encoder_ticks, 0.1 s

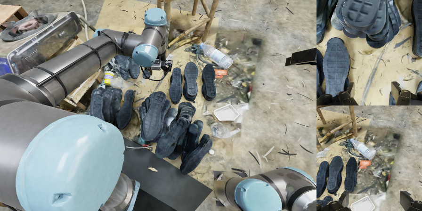R joints -73 -52 -111 -76 81 -165, 373 -373 438, 53 0 -85, 0 -100 0, 88. L joints -101 -105 -99 -66 90 -10, 533 61 150, 0 0 -100, 2 100 0, 68. Camera 77 11 762, 40 6 -91, 7 -100 -3
1217,1453,784,1183,2970,169,88,894,851,926,1295,3072,1935,68

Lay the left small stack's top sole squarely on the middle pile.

1217,1453,784,1183,2970,169,88,807,696,1046,1335,3074,1840,68
